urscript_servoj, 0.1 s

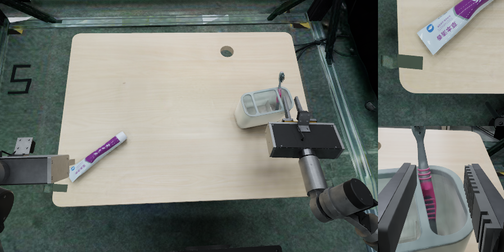R joints 127 -81 -143 -88 -27 67 62, 554 -195 154, 94 -10 -33, -8 -99 6, 26. L joints -109 -83 106 -134 -9 133 -22, 395 406 209, 30 1 -95, -1 -100 -1, 92. Camera 246 129 807, 35 -6 -93, -5 -100 4
servoj([2.2198, -1.4124, -2.5016, -1.5375, -0.4707, 1.1743, 1.0739]) # right
rq_move(183) # right
servoj([-1.9107, -1.4500, 1.8578, -2.3343, -0.1594, 2.3275, -0.3798]) # left
rq_move(0) # left

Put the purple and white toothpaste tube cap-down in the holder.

servoj([2.1815, -1.3307, -2.4521, -1.7101, -0.4188, 1.2322, 1.0023]) # right
rq_move(170) # right
servoj([-1.9148, -1.4474, 1.8527, -2.3310, -0.1624, 2.3277, -0.3779]) # left
